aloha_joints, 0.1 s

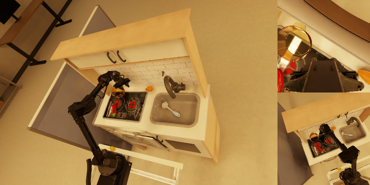R joints 11 33 -9 9 55 -28, 419 94 77, 16 15 -98, 56 -83 -4, 26. Camera 16 -499 744, 40 54 -74, 29 -84 -46
[0.184, 0.576, -0.158, 0.150, 0.959, -0.488, 0.54]

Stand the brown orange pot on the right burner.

[0.230, 0.601, -0.198, 0.176, 0.956, -0.436, 0.53]
